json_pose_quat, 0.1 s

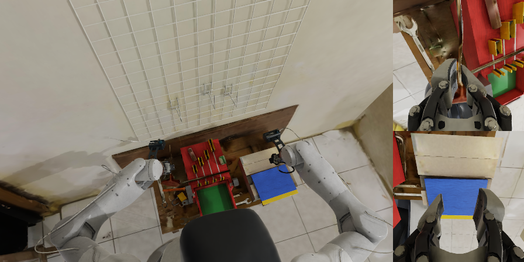R 478 -305 225, 25 9 -96, 34 -94 0, 46. L 439 170 226, 33 -28 -90, 0 -95 30, 4. Camera 54 43 1481, 41 1 -91, 0 -100 -1
{"right": {"position": [0.478, -0.305, 0.225], "rotation": [0.021, -0.976, -0.171, -0.132], "gripper": 0.046}, "left": {"position": [0.439, 0.170, 0.226], "rotation": [0.149, 0.974, 0.023, 0.167], "gripper": 0.004}}

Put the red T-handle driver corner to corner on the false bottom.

{"right": {"rotation": [0.020, -0.976, -0.171, -0.132]}, "left": {"position": [0.416, 0.131, 0.256], "rotation": [0.180, 0.968, -0.047, 0.169], "gripper": 0.000}}
